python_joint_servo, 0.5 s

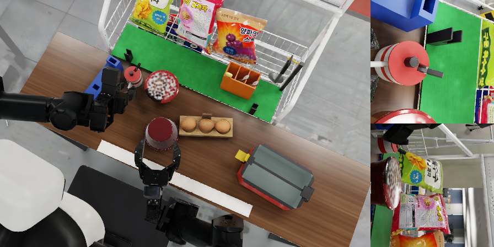R joints 140 -134 -62 -92 -23 -51 -73, 360 -115 120, 95 33 0, 33 -95 0, 92. L joints -46 33 -80 -105 96 3 77, 485 66 73, 64 9 -76, 13 -99 0, 29. Camera 175 -279 1249, 22 9 -97, 39 -92 0
right.servo_j([2.442, -2.340, -1.077, -1.601, -0.395, -0.887, -1.269])
right.gripper.move(0.092)
left.servo_j([-0.810, 0.574, -1.402, -1.834, 1.674, 0.056, 1.346])
left.gripper.move(0.029)

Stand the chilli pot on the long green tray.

right.gripper.move(0.091)
left.servo_j([-0.814, 0.563, -1.403, -1.802, 1.682, 0.067, 1.319])
left.gripper.move(0.000)
